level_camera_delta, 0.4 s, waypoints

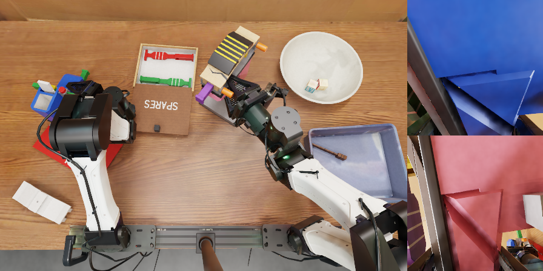R 67 573 312, -59 6 81, -12 98 -16, 45. L -390 723 368, -92 2 38, 5 -98 17, 46. Camera 816, 1 95 30, 100 -1 0

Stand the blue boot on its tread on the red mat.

R500500500500500500455 L500499500499500500526
